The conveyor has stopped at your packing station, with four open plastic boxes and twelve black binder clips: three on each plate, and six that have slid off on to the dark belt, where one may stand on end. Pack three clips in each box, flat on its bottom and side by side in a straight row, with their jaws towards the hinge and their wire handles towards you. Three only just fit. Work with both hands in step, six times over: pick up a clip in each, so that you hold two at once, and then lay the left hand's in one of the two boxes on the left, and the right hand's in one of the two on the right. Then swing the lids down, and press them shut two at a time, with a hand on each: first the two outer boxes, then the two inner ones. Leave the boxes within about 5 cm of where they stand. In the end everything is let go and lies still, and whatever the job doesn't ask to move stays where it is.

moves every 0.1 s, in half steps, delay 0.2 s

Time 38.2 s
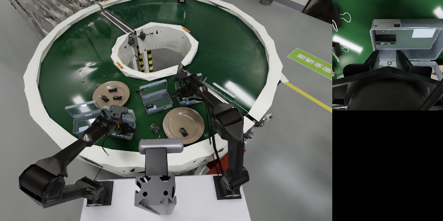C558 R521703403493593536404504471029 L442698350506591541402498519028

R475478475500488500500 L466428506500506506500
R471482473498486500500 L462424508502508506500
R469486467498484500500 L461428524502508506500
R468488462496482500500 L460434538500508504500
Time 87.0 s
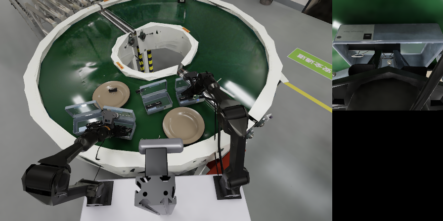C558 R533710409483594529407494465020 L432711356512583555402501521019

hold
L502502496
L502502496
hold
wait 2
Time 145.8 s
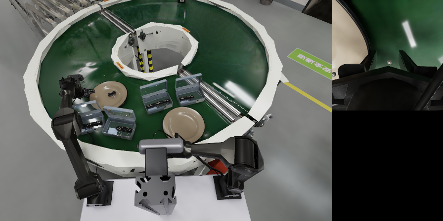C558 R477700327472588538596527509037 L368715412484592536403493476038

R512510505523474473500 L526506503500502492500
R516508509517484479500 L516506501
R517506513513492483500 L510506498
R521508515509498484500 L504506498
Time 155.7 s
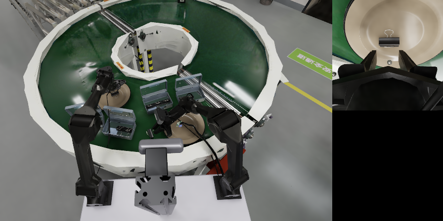C558 R478710350428563471528488405020 L418701414483590541409502458038

R486484493483514517490
R486488493485510515490
R488494493485508513490
R488500493485508511490
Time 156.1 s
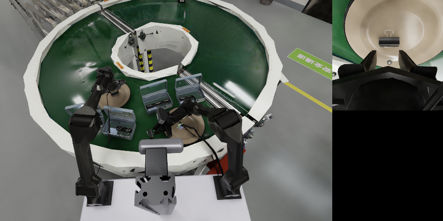C558 R478711350424559474522485404020 L418701414483590541409502458038

R488500493485508511490
R490500492485506511490
R490500492488506509490
R490498492488506509490
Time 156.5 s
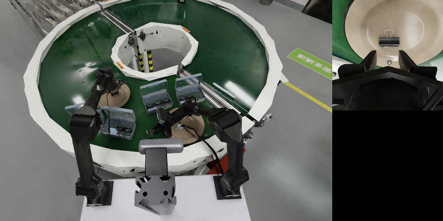C558 R478711350422558474521485403020 L418701414483590541409502458038

R492498492486506509490
R492498492486506507490
R492498492488504507490
R492496492492502506490
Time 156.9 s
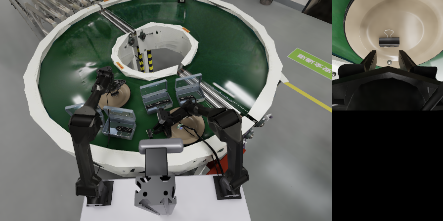C558 R477711351421556475520484403020 L418701414483590541409502458038

R494496492494500504490
R496496492
R498496492
R498496494
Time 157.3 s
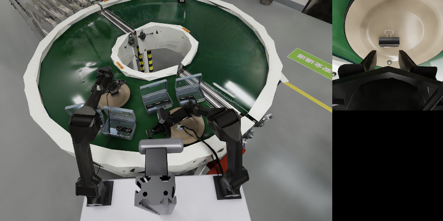C558 R477711350420554475518482403020 L418701414483590541409502458038

R500496494
R500496496
hold
hold
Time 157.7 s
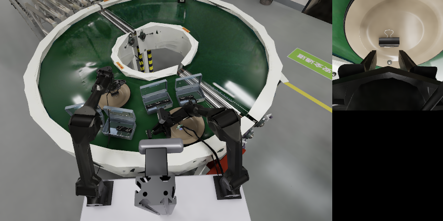C558 R477711350420553474519481404020 L418701414483590541409502458038

hold
R500498500500500500520
R500498500502500500520
R500498500502500500515
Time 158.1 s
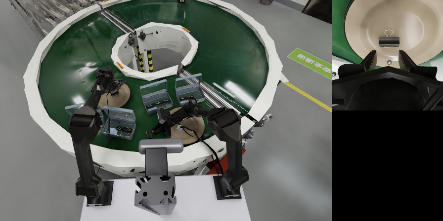C558 R477711350420553473519480404021 L418701414483590541409502458038

R498496504
R498494506
R498494506
R498494504
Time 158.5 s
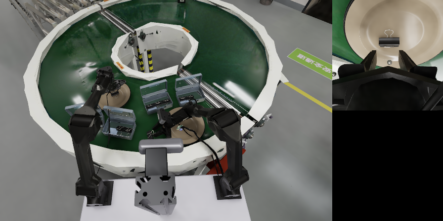C558 R477712349420553473519479404037 L418701414483590541409502458038

R504492506
R510490508
R510490506
R510490506508504490500
R508490504517506483500
R508492504525508473500
R506496502530510467500
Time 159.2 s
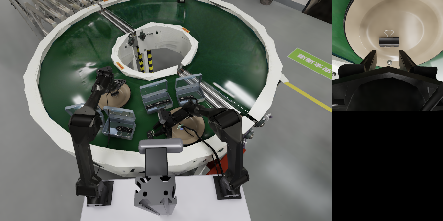C558 R478710350421556475518482403037 L418701414483590541409502458038

R506500504530510467500
R508500508529512469500
R507504512521510479500
R505504516513510489500
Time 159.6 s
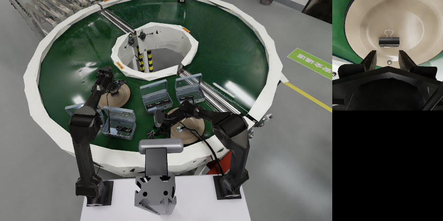C558 R479708349431571486515495401037 L418701414483590541409502458038

R505506518508508494500
R503504520508508498500
R503504522508508498500
R503504522508506498500
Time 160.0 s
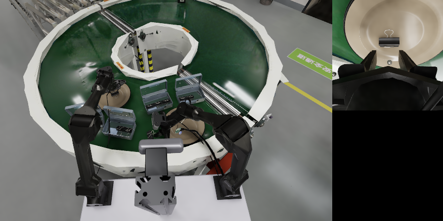C558 R479709348435575489514498401037 L418701414483590541409502458038

R501502518506506498500
R501502512
R500500506
hold
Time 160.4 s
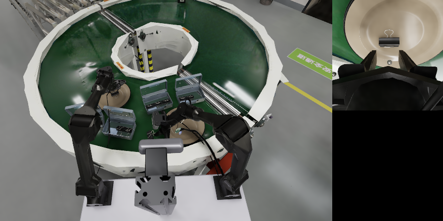C558 R479709350436576493511500401037 L418701414483590541409502458038

hold
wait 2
R496502500 L498516506
R492504500500498500500 L495530512498498500500
R492504500 L495528512
